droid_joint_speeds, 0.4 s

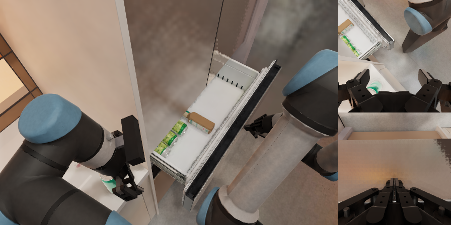R joints -245 -55 128 -158 -55 82, 435 -540 187, 49 29 -82, -51 86 0, 1. L joints -232 -112 116 -108 -106 46, 286 -14 577, -9 -33 -94, -98 18 3, 84. Camera 70 -8 1152, 50 -21 -84, -39 -92 0

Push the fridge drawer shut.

[0.13, 0.04, -0.04, -0.09, 0.01, 0.15, 1.00, 0.00, 0.00, 0.00, 0.00, 0.00, 0.00, 0.01]
